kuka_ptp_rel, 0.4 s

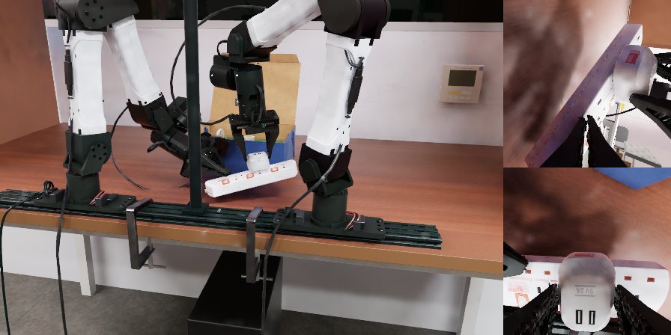R joints 54 80 54 -63 10 34, 156 -82 98, 15 -8 -99, 32 -94 12, 46. L joints -31 94 23 15 63 -37, 147 -9 55, -23 -90 -37, -9 -36 93, 0. Camera -749 -257 367, 93 19 -31, 20 -98 1

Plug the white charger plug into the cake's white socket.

R: PTP_REL {A1 0.16, A2 -1.08, A3 -3.02, A4 4.09, A5 -0.58, A6 0.69}
R: GRIP(0.0)
L: PTP_REL {A1 4.79, A2 -12.93, A3 1.43, A4 -22.88, A5 -0.08, A6 5.26}
